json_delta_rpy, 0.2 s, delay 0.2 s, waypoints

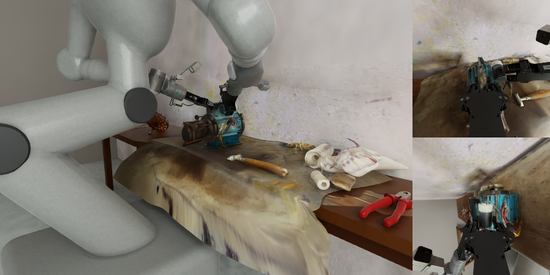R 387 -22 169, 41 72 -56, -9 -58 -81, 40. L 376 46 169, 89 -23 -39, -22 -97 8, 26. Camera -341 -796 283, 62 76 -21, 78 -63 0

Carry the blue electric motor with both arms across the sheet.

{"right": {"position": {"x": 3.0, "y": -11.7, "z": -4.4}, "rotation": {"roll": 2.4, "pitch": -0.3, "yaw": -0.5}, "grip": 0.00}, "left": {"position": {"x": -5.8, "y": -12.0, "z": -10.6}, "rotation": {"roll": 2.8, "pitch": 1.6, "yaw": 0.0}, "grip": 0.00}}
